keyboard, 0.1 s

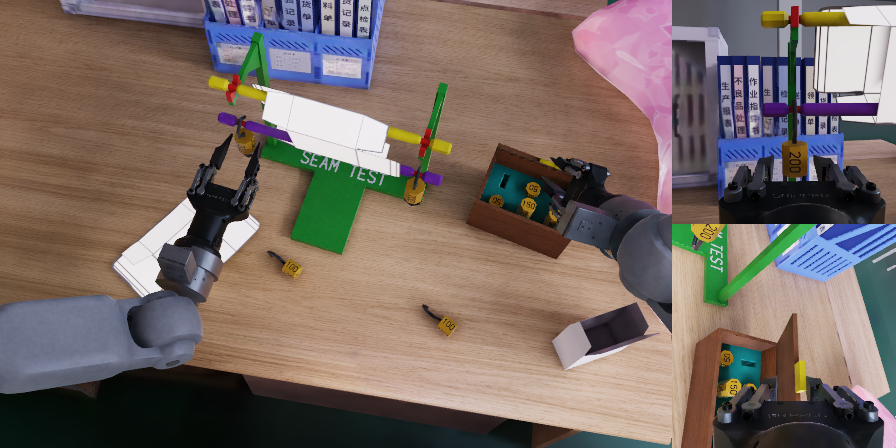R 309 975 492, -17 67 72, 31 -66 68, 29. L -139 996 547, 31 0 95, 95 0 -31, 44. Camera 1163, 0 92 39, 100 0 0

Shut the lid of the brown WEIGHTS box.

R> a1 f3 s4 i1 x1
